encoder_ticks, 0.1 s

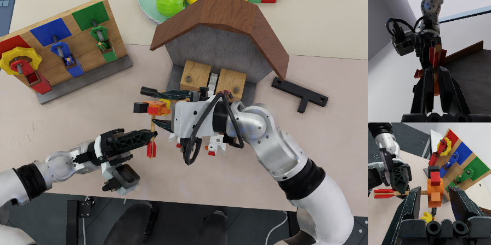R joints -79 -65 44 -7 56 16 48, 299 4 255, 16 92 -36, 92 0 39, 37. L joints -62 69 -79 -12 36 -8 59, 261 19 217, 24 -83 50, 37 -40 -84, 6. Camera 141 -49 820, 24 2 -97, 7 -100 0
1145,1310,2545,1974,2682,2225,2594,37,1346,2834,1144,1908,2457,1953,2724,6

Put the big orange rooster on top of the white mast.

1141,1321,2551,1976,2674,2228,2587,37,1346,2834,1144,1908,2457,1953,2724,0
